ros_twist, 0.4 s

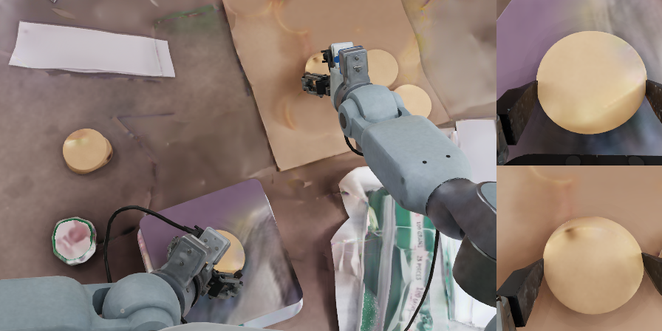R 675 -76 25, 61 19 -77, 29 -96 0, 83. L 261 92 134, 40 -23 -89, -48 -88 0, 86. Camera 99 24 1192, 29 3 -96, 10 -99 0

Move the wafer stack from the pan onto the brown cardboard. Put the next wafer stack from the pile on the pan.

right_twist: {linear: {x: 0.002, y: -0.002, z: -0.007}, angular: {x: 0.01, y: 0.00, z: 0.00}}
right_gripper: {position: 0.101}
left_twist: {linear: {x: -0.002, y: -0.004, z: -0.006}, angular: {x: -0.01, y: 0.00, z: 0.01}}
left_gripper: {position: 0.101}
